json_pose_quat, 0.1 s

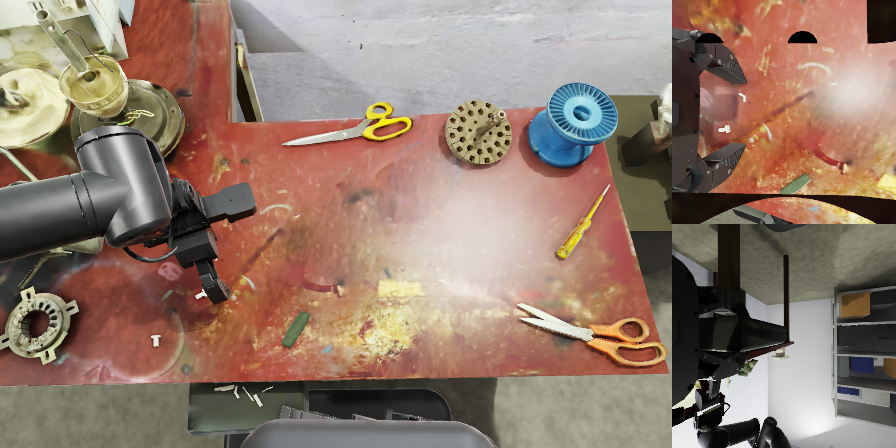R 106 100 -72, 24 97 0, 1 0 100, 56. L 354 223 13, -11 -4 -99, -94 -33 11, 103. Camera 150 8 844, 33 0 -94, 0 -100 0
{"right": {"position": [0.106, 0.100, -0.072], "rotation": [0.082, 0.086, 0.703, 0.701], "gripper": 0.056}, "left": {"position": [0.354, 0.223, 0.013], "rotation": [0.047, 0.815, -0.576, -0.032], "gripper": 0.103}}

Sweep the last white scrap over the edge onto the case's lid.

{"right": {"gripper": 0.040}, "left": {"position": [0.355, 0.223, 0.000], "rotation": [0.047, 0.816, -0.575, -0.032], "gripper": 0.102}}
